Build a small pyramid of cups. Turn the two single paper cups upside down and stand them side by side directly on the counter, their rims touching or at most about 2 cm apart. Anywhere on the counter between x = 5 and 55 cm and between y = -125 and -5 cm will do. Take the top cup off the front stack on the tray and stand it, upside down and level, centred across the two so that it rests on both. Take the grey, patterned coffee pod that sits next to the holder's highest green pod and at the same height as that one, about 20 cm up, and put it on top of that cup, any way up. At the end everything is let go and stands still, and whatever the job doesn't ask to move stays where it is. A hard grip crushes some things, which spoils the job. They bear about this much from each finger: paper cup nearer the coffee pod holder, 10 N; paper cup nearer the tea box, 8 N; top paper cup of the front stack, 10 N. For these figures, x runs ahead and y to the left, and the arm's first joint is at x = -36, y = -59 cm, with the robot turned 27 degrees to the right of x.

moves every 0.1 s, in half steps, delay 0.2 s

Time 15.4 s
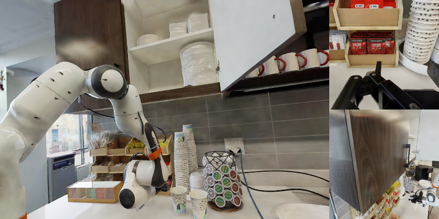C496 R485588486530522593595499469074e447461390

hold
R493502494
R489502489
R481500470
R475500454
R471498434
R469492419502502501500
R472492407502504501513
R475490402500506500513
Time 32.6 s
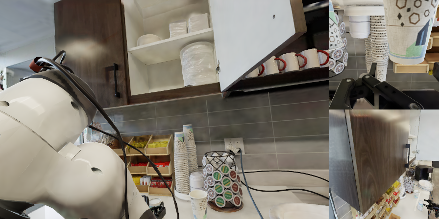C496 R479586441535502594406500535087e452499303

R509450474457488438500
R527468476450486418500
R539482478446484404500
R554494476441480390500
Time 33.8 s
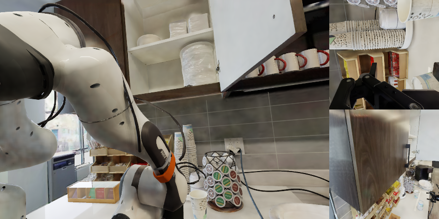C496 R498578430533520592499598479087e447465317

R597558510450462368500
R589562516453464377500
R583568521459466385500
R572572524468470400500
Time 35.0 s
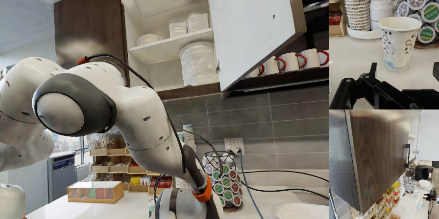C496 R523601432532522592594503467087e463482332

R509506513499494496500
R509504513499494496500
R507506512499494498500
R507506512
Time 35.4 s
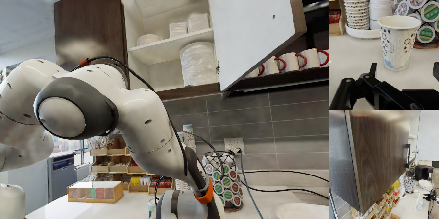C496 R524602432531522592595501467087e464483332

R504504509
R503502505
hold
R501498496
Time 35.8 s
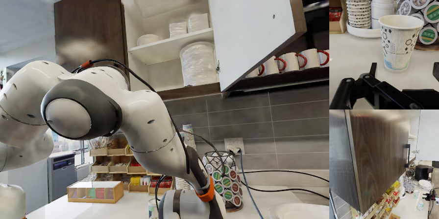C496 R524602434530522593595499470087e465483334

R499498496
hold
hold
hold
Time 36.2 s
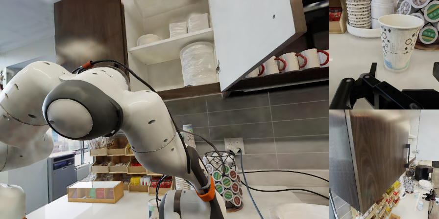C496 R525603434529523593595500470087e465484334

hold
hold
hold
hold
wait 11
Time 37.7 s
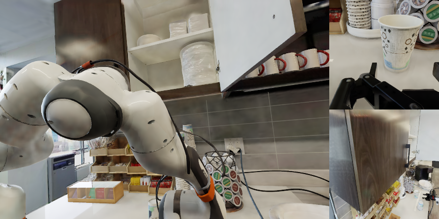C496 R524602434529522593595501470087e465483334

hold
R502502507
R504504514
R510508530
R516514546
R524524565
R532534578
R540544586
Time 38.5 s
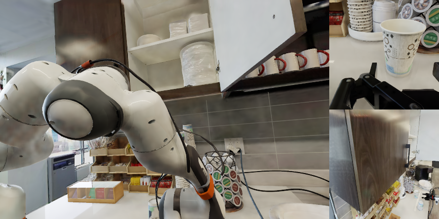C496 R524601437528521594596500471087e465484335

R544548589496506501500
R543550583496506501500
R543548576496506501500
R540546559496506501500
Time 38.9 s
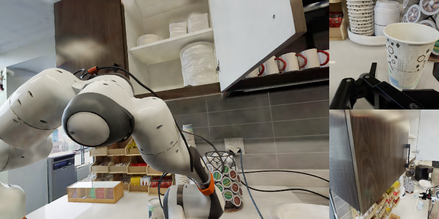C496 R527602448527520594596500472087e468488341

R535542545496508501500
R529536529496508501487
R524532517496508501487
R520530510496506501490
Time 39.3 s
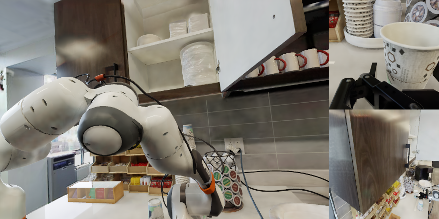C496 R529605456527520594596500472086e470492346

R519528507496506501500
R516528509496506501500
R514528508496506501500
R512526508496504501500
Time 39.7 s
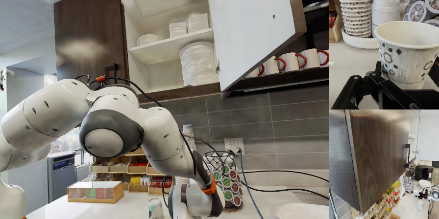C496 R530605457528520594596500471074e470494347

R506520508
R505512505
R504504501
R503498497
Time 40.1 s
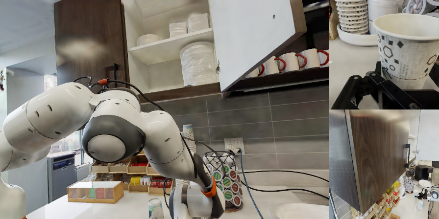C496 R532608458530522593595500470074e470496348

R499484496
R497470495
R497444497
R495416496e482420497
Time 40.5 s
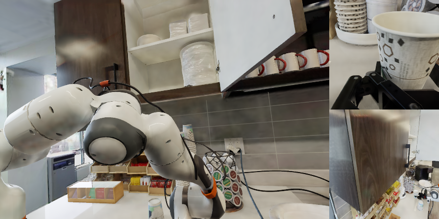C496 R533609458530522593595500469074e471497349

R491396495e477402494
R482386491
R474398489497496503500
R471414484496496505500
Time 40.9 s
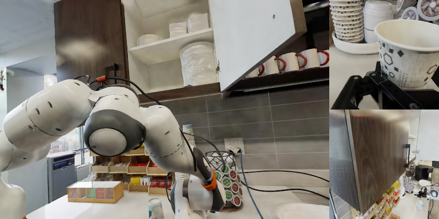C496 R535601459532520593595498468074e470492349

R470442481498498508500
R470464481500498508500
R472478482500498508500
R473484484500498506500
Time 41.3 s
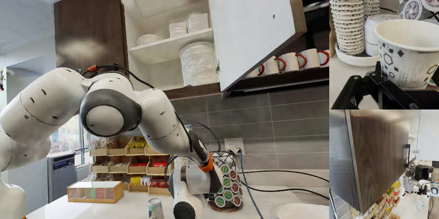C496 R536591460531522593595497469074e467483349

R477484485500498506500
R479484486500498506500
R483482487
R486484492
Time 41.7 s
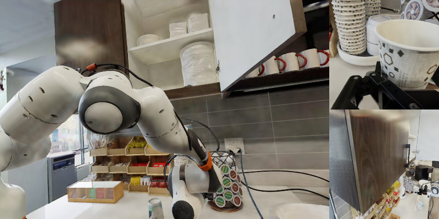C496 R534591459531522593595498469074e467481349

R491490495
R494496500
R497500503
R499504504
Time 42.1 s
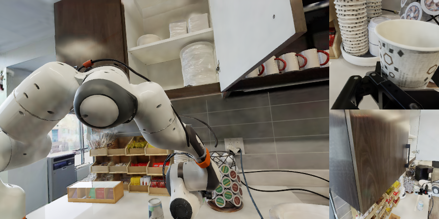C496 R532588457530523593595500469074e466479347

R501504502
R503504503
R503504503
R503504503
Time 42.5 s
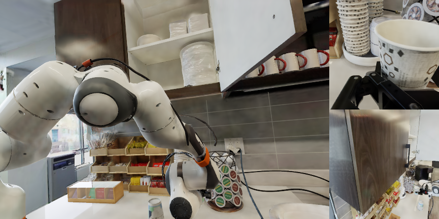C496 R532588457529523593595500470074e465478347

R505504504
R505504504
R505504504
R505504504
R505504504
R505504504
R505504504
R503502503
hold
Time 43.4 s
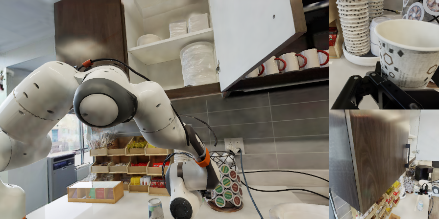C496 R532588457529523593595500470074e466478347

hold
hold
hold
hold
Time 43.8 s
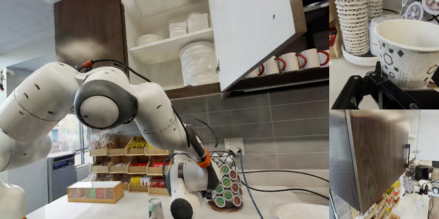C496 R532589458530523593595500470074e466479347

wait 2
R499492498502502507500
R499484498504504514500
R489466501512510532500
R482448503516516548500
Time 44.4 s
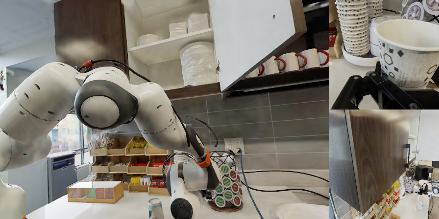C496 R532588458529522593595501469074e466479347

R465430501522522570500
R445418497526526586500
R420412490531530604500
R402410485536532616500
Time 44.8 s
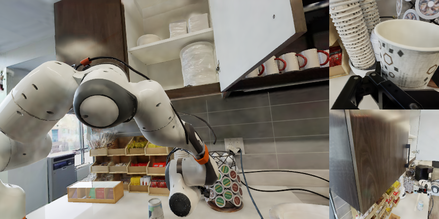C496 R531583461530520593589528465074e465477346

R384420482542534626500e443414453
R375430480546536633500e444424447
R365452479551534639500
R359466477554534642500
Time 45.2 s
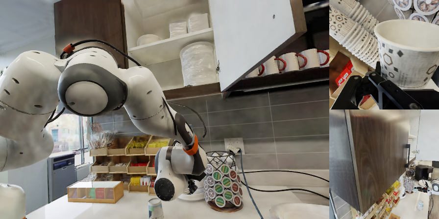C496 R519570464533519593552578466074e460470340

R357480477558534643500
R360488480562534642500
R364490483565532639500e493580390
R368488488568532635500e497608385
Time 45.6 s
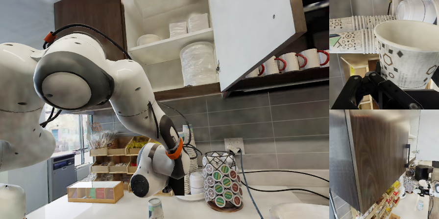C496 R499566464534519592481597487074e457469331

R378484491569528625500
R384480493567526618500
R396482492562522604500
R405488490557520593500
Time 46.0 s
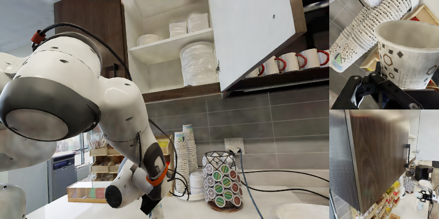C496 R479567463533515593424562517074e457480318

R418502490549516572500e478636431
R428510490543514555500e480618451
R446524491532510534500
R459534491524508519500
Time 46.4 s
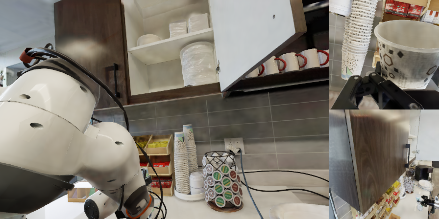C496 R464568462535508594407516533074e455499308

R478544490517506507500
R494556492512506501500e515534521
R505564497508506500500e527522539
R506572502505504497500
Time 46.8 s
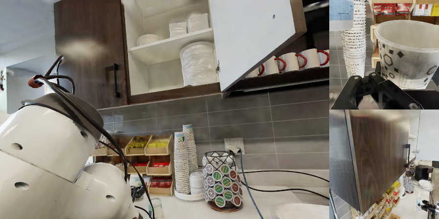C496 R457575461536501593407501536074e455511306

R502570507
R502570507e536514558
R505564505e533512555
R503560505
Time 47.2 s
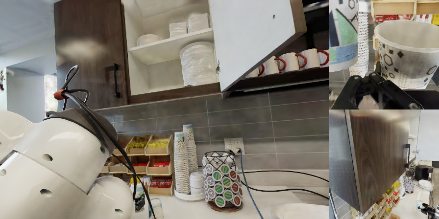C496 R457587460538500593407500538074e458516311

R503548505
R503540503e523504544
R506528500e522496541
R502522499
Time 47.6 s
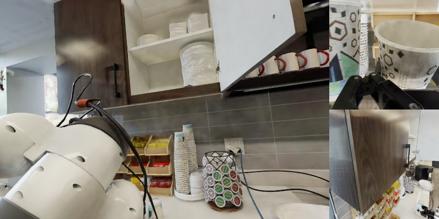C496 R457596461537500593407500537074e462518318

R502512501
R502506499
R505500497e514480525
R504498495e513480522
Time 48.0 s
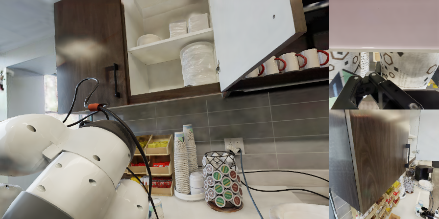C496 R457601461538500593407500538074e464519322

R501496496502500499507
R501494496501500498507
R504492495
R506490493
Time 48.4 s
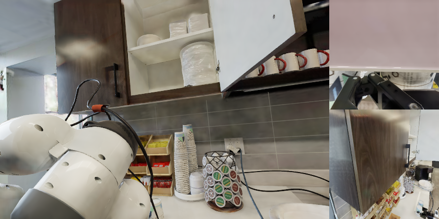C496 R457602462538499592408499538079e464519324

R504492493
R502494494
R499494496
R497496497
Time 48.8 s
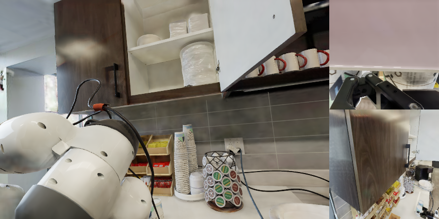C496 R458601461538498592408500538081e465518325

R495496496
R497498497
hold
hold
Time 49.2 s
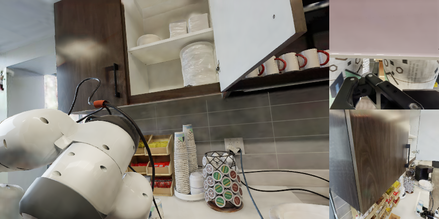C496 R458601461538498593407501538081e465516325

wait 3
R501492496
R500484492
R497462482498500501500
R495442474496500501500e492428477
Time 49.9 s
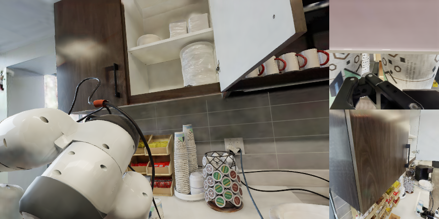C496 R457600461538499593407500538081e465515325

R494416469493500502500e486402467
R494396469492500500500
R494380476492498500500
R493374479490496499500
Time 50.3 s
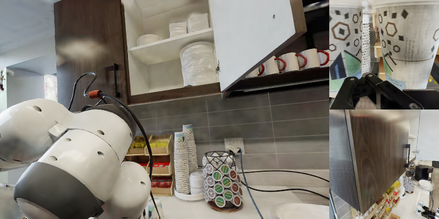C496 R457594459539500592408498539081e465509323

R492374483488494499500
R492376485488494497500
R497382487487494486506
R503390488486494477506
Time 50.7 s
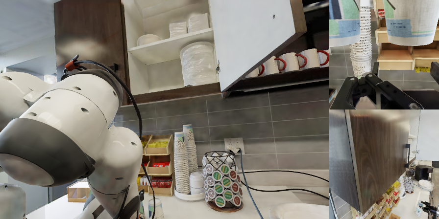C496 R457576457540503592408498540081e461492319

R518404497478496459500
R530416504470496442500
R541428516464496421500
R551434525457494407500
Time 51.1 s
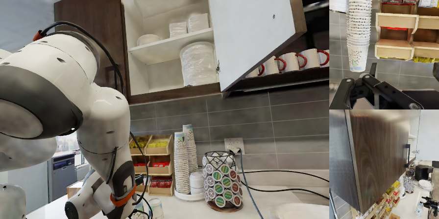C496 R458560458540504592409510539087e454475317

R563436534453494392500
R576434542448496380500
R587432553445496369500
R590430564443496362500e427384637
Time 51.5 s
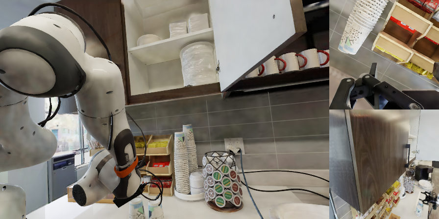C496 R463552461541505591423555531087e448460325

R594428574439496354500e421394650
R595426578437496352500
R596426581437498352500
R598428581437498354500
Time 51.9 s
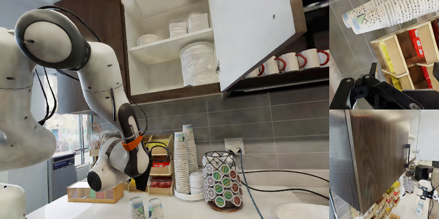C496 R475545467543503590476597508087e440446340

R599432577438500358500
R598436575439502363500
R595446570442504374500
R590458566443504384500
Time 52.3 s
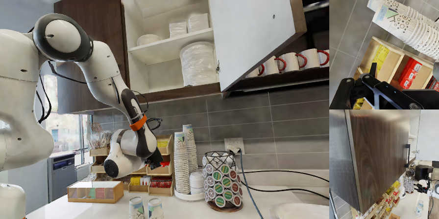C496 R487538477544500590547585477087e432438357

R583474560449504401500
R580484555452506412500
R572496549461506431500
R562508544467506445500
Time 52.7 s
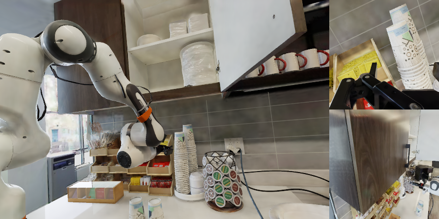C496 R498530485545496589584535459087e430438365

R552518535476504466500
R544524529484504483500
R536526520491504495500
R529526516494502500500
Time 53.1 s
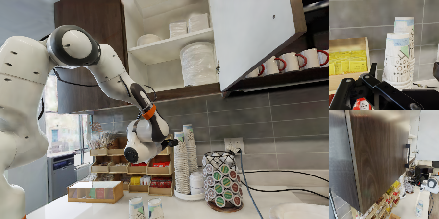C496 R504527490545495589589502455087e432439368

R523524513495502503500
R520524510495502505500
R518522509495502505500
R518522509496502505500
